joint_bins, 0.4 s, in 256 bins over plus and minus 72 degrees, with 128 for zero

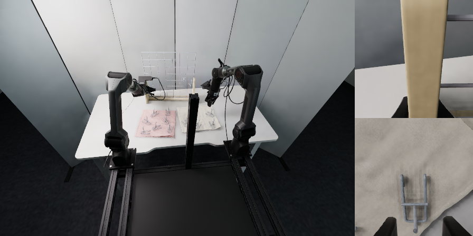R joints 11 105 -68 3 58 -35, 324 -235 96, -2 6 -100, 69 -72 -6, 30. L joints -14 119 -62 -15 -23 10, 527 199 110, 86 -12 -49, -13 -99 1, 11. Camera -487 81 780, 71 -8 -70, -11 -99 0

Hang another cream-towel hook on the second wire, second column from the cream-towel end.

128 131 124 126 133 127 78 128 128 128 128 128 128 0
